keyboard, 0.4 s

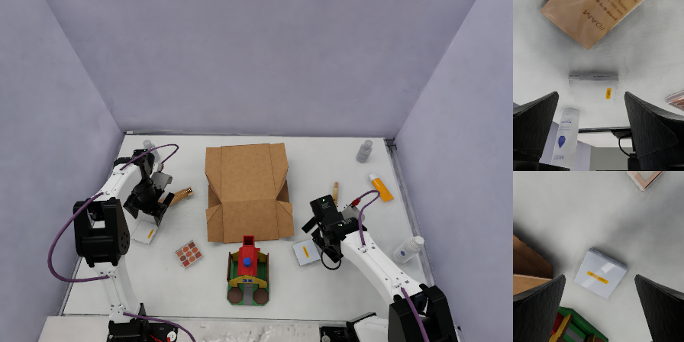R 191 901 350, 15 90 40, 67 21 -71, 85. L -382 937 448, -5 100 -5, 94 3 -33, 84. Camera 980, -1 83 56, 100 1 0

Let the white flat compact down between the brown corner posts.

R> d10 r1 w2 k5 e8 j9 z2
